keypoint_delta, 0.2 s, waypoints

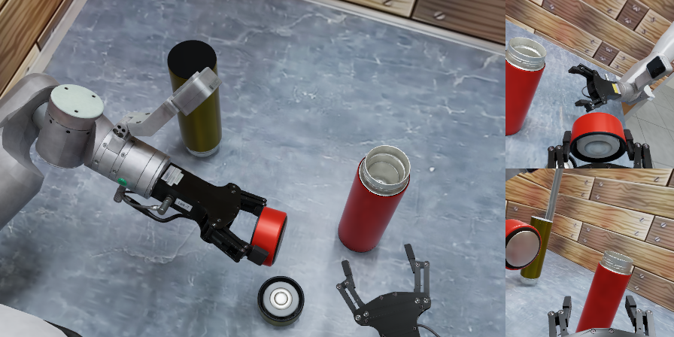R 156 697 244, -22 -12 97, 94 -30 17, 69. L 15 663 269, 88 25 -41, -24 -50 -83, 66. Camera 865, 1 88 47, 100 -1 0

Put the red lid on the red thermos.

R501493508471506481467484500 L501500500510520535490479466
